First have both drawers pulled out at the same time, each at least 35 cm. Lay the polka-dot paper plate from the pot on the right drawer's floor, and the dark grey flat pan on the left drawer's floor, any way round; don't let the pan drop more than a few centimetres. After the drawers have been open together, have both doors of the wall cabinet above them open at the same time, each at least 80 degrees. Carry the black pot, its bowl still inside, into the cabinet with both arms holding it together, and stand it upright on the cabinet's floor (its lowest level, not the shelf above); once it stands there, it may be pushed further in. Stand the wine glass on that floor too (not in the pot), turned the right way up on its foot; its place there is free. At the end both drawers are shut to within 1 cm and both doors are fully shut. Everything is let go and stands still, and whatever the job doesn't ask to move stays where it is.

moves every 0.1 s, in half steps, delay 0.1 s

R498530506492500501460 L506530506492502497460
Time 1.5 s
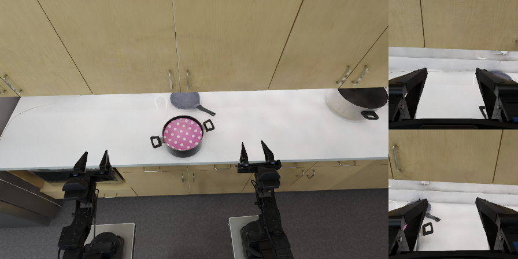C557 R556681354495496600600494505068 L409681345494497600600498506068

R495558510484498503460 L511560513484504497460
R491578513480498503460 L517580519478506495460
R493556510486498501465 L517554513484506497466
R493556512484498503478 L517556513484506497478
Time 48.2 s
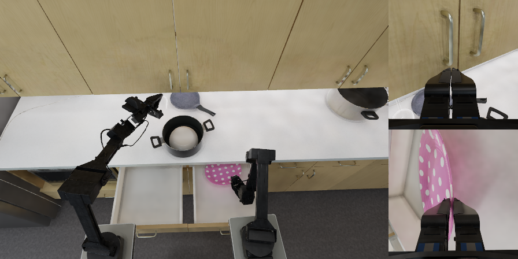C557 R556818364487570570539569439011 L464691423557500582582500443009

R500496504502500500523 L502500500498500500525
R502496506502500500505 L502502498498500500506
R502496506
R502496506
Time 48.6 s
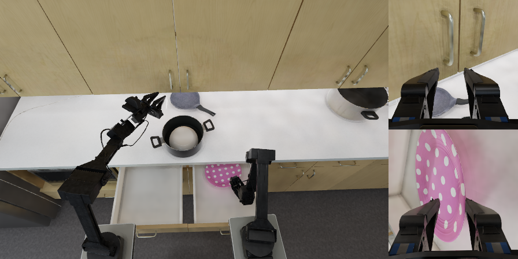C557 R556818363486570570539569439034 L464691423556501583583500444034

R502496506
R506516498488500497500
R508538493476500494500
R515546489470502494500
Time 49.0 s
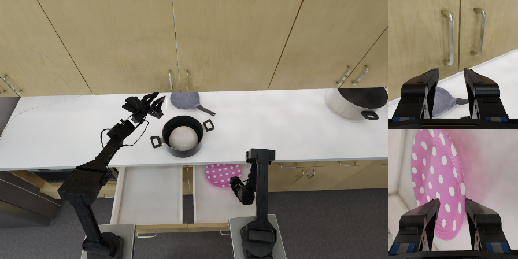C557 R557821361487576564540563433034 L464691423556501583583500444034

R517542487472500494500
R523524477484502497500
R530508468
R528472474
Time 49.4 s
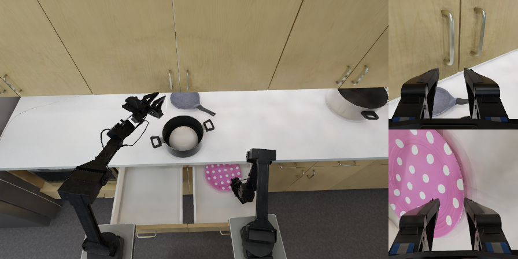C557 R561826356489583555541554427034 L463691423556501583583500444034

R518444475
R509432489
R499422508504496498500
R495420514
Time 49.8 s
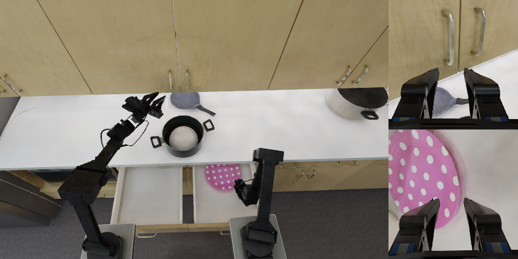C557 R562817354489583555541554426034 L463691423556501583583500444034

R491414519504494498500
R489440515504494500500
R483442521508488499500
R476436531514482495500
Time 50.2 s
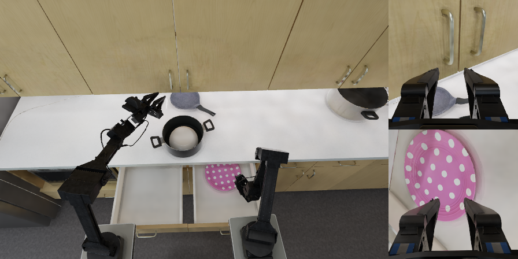C557 R561805356488582556544555429034 L463691423556501583583499444034

R468426538518478493500
R465426540518476493500
R465426542520474493500
R467430542520476493500
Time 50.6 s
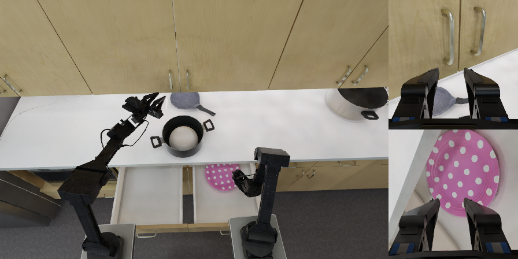C557 R556793363483576563555560442034 L463691423556501583583499444034

R465430542520476493500
R463428544520476493500
R465432540520478493500
R467432544523478491500
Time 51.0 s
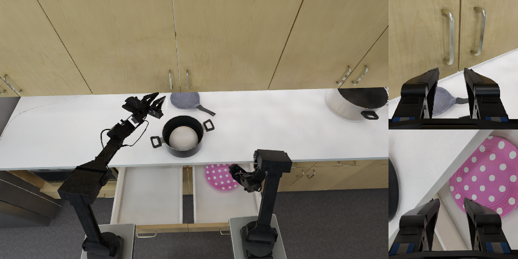C557 R550781370476568569565564459034 L463691423556501583583499444034

R467428544525478492500
R465430546523478491500
R465428548525480492500
R465424552527480490500
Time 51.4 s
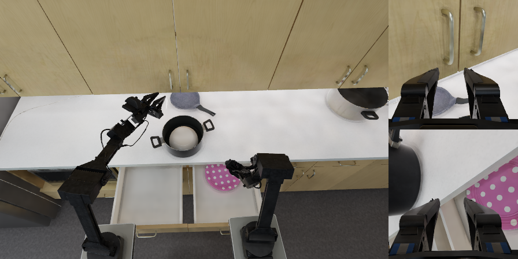C557 R545772374471562573571565473034 L464691423556501583583499444034

R467424552527480490500
R467426552527480492500
R466422556529480490500
R464422554527480490500
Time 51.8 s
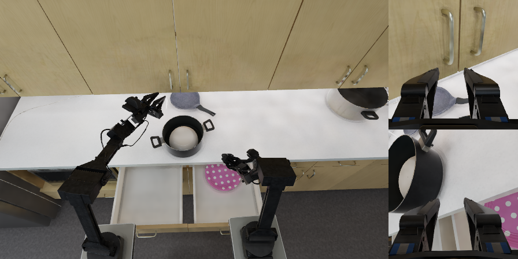C557 R540761381466553577577563491034 L464691423556501583583499444034

R463418554527480490500
R463416554529482490500
R464418554529482490500
R463416554529482490500
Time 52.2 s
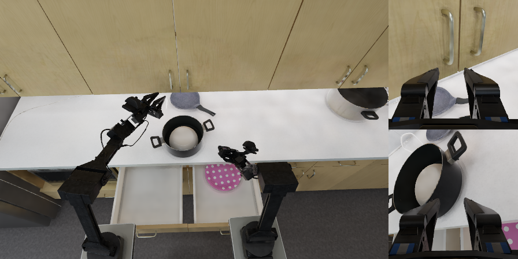C557 R534750388460545580581558508034 L464691423556501583583500444034

R463414554529484490500
R463414554529484490500
R461412554531484490500
R462408556531484490500
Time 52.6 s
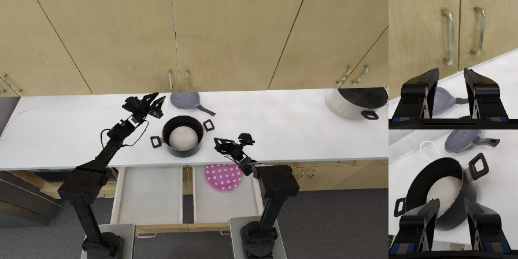C557 R529739395455536581583551523034 L464691423556501583583500444034

R463408554531484490500
R463406554531486488500
R461404554533486488500
R459404551531486490500
